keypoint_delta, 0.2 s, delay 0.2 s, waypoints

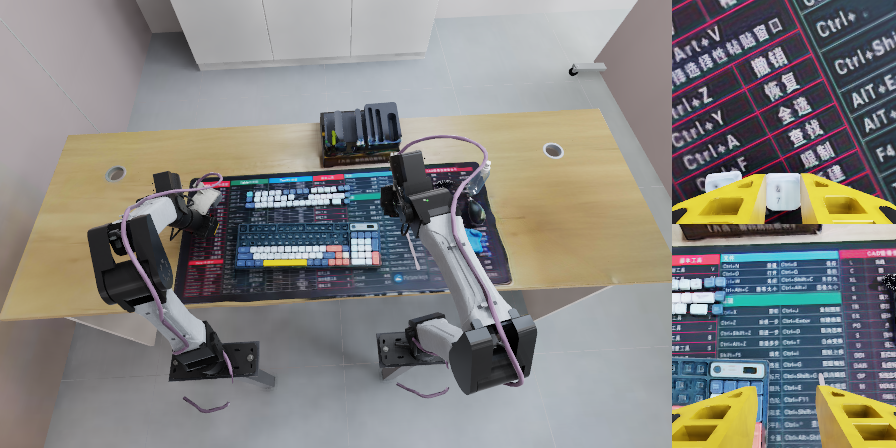R 135 731 441, -2 81 59, 100 -1 5, 30. L -374 916 465, 13 94 31, 92 0 -40, 16. Camera 936, -1 89 45, 100 1 0

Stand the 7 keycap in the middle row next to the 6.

R500500500495500500504500500 L504464498488493526496489522
